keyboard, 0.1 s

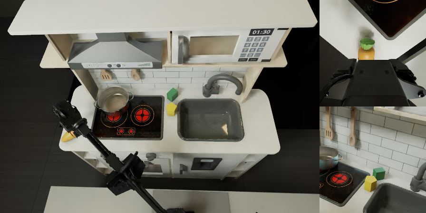R -343 657 300, -20 98 2, 65 15 -74, 51. Camera 797, -6 87 49, 100 7 0

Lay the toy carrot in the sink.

> a2 f2 w2
